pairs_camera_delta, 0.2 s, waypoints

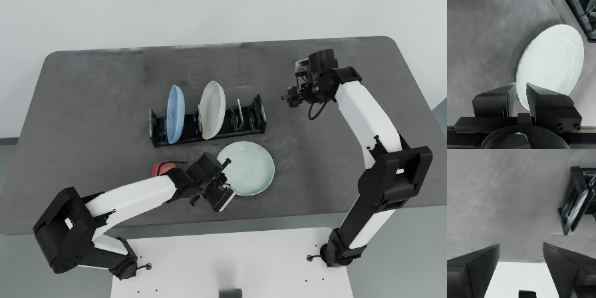R 243 -157 860, -8 -2 100, -99 14 -8, 50. L -12 104 857, 38 11 92, 64 -75 -18, 15. Camera 859, 0 -47 -88

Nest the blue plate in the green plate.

R: position x=+0 y=+0 z=+0 grip=+1 | L: position x=-19 y=-10 z=-18 rotation rx=-3.3 ry=+0.2 rz=-5.4 grip=+25
